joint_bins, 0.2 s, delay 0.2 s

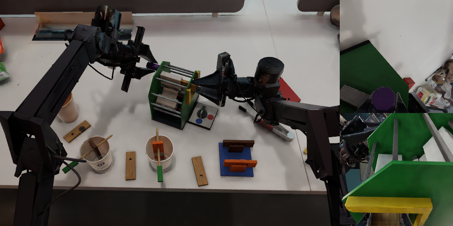R joints 12 141 94 49 -76 90, 503 -23 122, 3 100 0, 0 0 -100, 26. L joints -11 141 140 -54 29 -80, 571 96 127, 37 -59 -72, 74 -29 61, 18. Camera 8 8 711, 57 5 -82, 4 -100 -4

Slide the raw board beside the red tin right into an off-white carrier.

128 127 127 128 129 128 118 128 128 128 128 128 128 17
